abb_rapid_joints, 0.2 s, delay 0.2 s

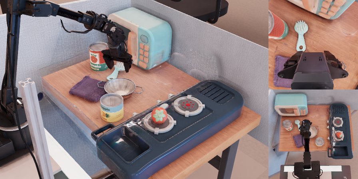R joints 4 16 15 10 42 -32, 366 40 71, 28 13 -95, 47 -88 2, 48. Camera -195 -722 648, 52 63 -58, 77 -63 0
MoveAbsJ [3.8,15.8,14.8,9.5,41.7,-31.5], vmax, fine, tool0;
g_MoveTo 47.9;

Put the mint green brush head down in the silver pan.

MoveAbsJ [8.3,17.6,13.8,9.5,39.4,-28.0], vmax, fine, tool0;
g_MoveTo 46.9;
